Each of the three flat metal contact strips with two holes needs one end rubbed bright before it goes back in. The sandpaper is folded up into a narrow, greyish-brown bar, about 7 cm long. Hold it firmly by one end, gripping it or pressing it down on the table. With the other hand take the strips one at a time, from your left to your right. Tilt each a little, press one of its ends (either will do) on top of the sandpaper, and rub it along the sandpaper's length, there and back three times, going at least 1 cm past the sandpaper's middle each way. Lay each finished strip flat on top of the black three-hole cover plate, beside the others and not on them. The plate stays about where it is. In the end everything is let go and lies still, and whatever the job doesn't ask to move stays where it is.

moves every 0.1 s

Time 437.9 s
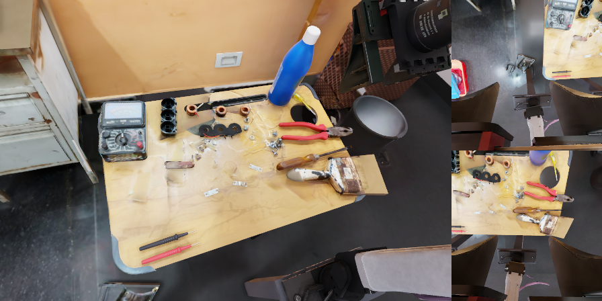C560 R566566325485589544595501532087 L439564281488588546596499528087

R497499495501504501460 L503499502503502501485
R493498490502507502460 L507497505507505501485
R483509486498517505460 L510506521511511499491
R473518485495526507478 L515515535514517497500
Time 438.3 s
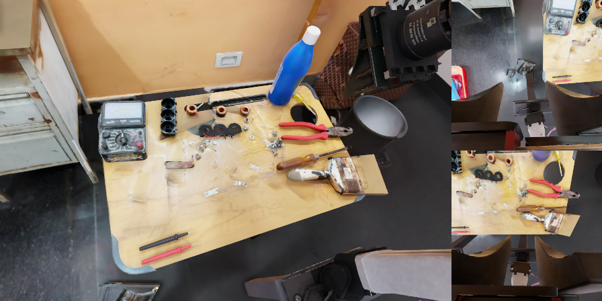C560 R562569322485590542597504525034 L439566285488584553597498525073

R465536487487536507487 L520534549513523493500
R461548490483542506500 L525548556510527490500
R459550490482546506500 L534544550514532491500
R458548489483549506500 L542537543519535492500
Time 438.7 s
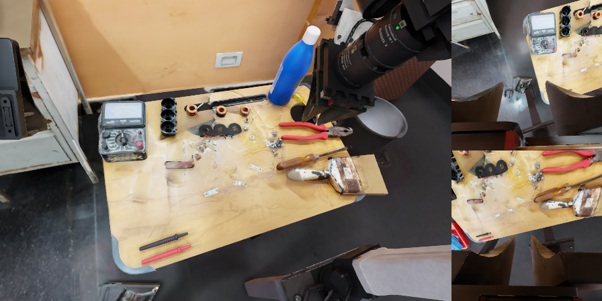C560 R549585317493596526599510490027 L443582303507575565599490500073

R456544487485550507500 L549542534520536491500
R454541485485549508500 L554549530519537490500
R454542485485549508500 L560548517520539490500
R453542485484549508500 L564546508521540490500
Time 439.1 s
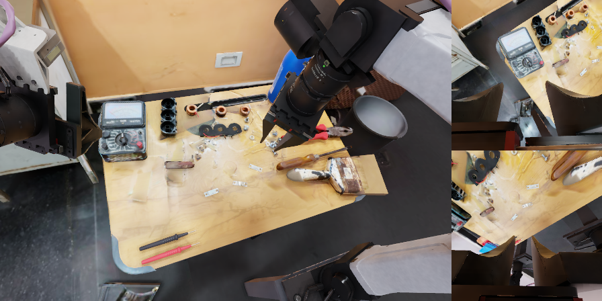C560 R535600312496599512584510447027 L457599313536558573593487465073

R452543483483549508500 L567535492525540492500
R452543482482549507500 L570524481528540493500
R458543482483543506500 L567528473524538492500
R463542483485538506500 L563532472521536492500
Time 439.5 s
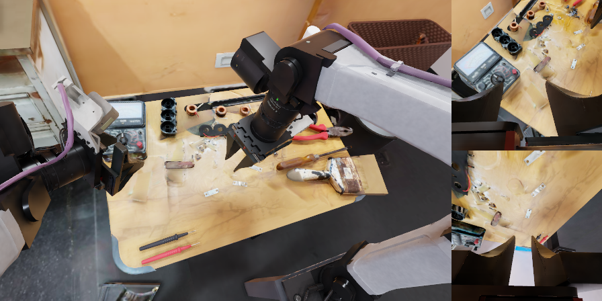C560 R522613307493600500558504418027 L472612310561539569577495436073

R474537485490527503500 L548532482512524493500
R481533486493517501500 L534533489502513494500
R489528490497510499500 L523524497499506496500
R494527493499506498500 L517520501498504497500
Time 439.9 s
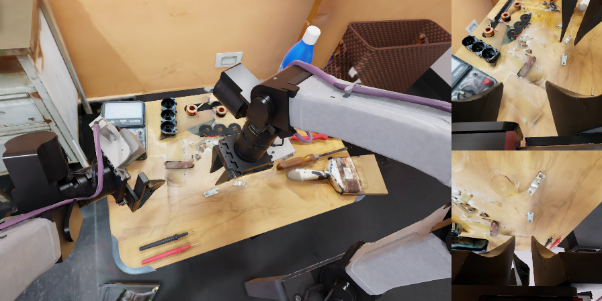C560 R516626304490599495539500408027 L484623307574529561564500423073

R496522494500503498500 L513518502498502497500
R497519494 L510516502498501498500
R498514496 L509511500498501498500
R499510497 L507508500
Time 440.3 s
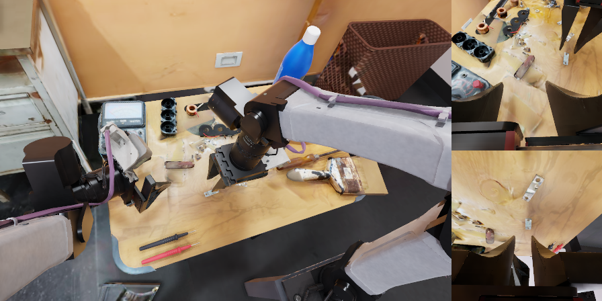C560 R515630302490599495538499408027 L486628307574529560563499422073

R499506498 L507503499499503498500
R499505498 L508500497499504498500
R499504499 L508498497501504499500
R499504499 L507498498502504500500
